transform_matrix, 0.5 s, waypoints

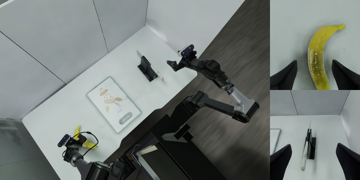R 251 -297 340, 79 3 -61, 4 -100 -1, 79. L 273 423 62, 24 5 -97, 24 -97 1, 63. Camera 75 134 1095, 22 -19 -96, -64 -77 0
right matrix: 0.608 0.037 0.793 0.251 0.018 -0.999 0.033 -0.297 0.794 -0.006 -0.608 0.340; gripper: 0.079
left matrix: 0.941 0.240 0.239 0.273 0.235 -0.971 0.052 0.423 0.245 0.007 -0.970 0.062; gripper: 0.063

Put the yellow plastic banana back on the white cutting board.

right matrix: 0.609 0.039 0.792 0.251 0.019 -0.999 0.034 -0.297 0.793 -0.006 -0.609 0.340; gripper: 0.080
left matrix: 0.943 0.237 0.234 0.282 0.231 -0.972 0.051 0.425 0.239 0.006 -0.971 0.019; gripper: 0.023
